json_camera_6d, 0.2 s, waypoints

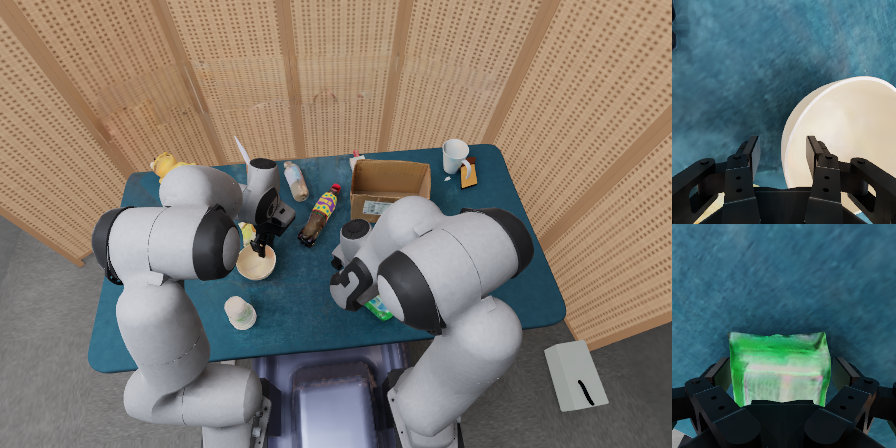R 96 204 1153, 15 59 79, 66 -66 37, 85. L -225 77 1206, -11 72 68, -41 60 -69, 40. Camera 1120, -2 -50 -86
{"right": {"position": [0.096, 0.204, 1.153], "rotation": [-0.739, -0.465, 0.487, 0.657, -0.660, 0.366], "gripper": 0.085}, "left": {"position": [-0.225, 0.077, 1.206], "rotation": [0.906, 0.353, -0.233, -0.409, 0.596, -0.691], "gripper": 0.040}}

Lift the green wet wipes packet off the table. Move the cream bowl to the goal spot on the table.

{"right": {"position": [0.094, 0.207, 1.150], "rotation": [-0.738, -0.466, 0.488, 0.658, -0.658, 0.367], "gripper": 0.045}, "left": {"position": [-0.226, 0.080, 1.203], "rotation": [0.914, 0.345, -0.215, -0.393, 0.614, -0.684], "gripper": 0.000}}
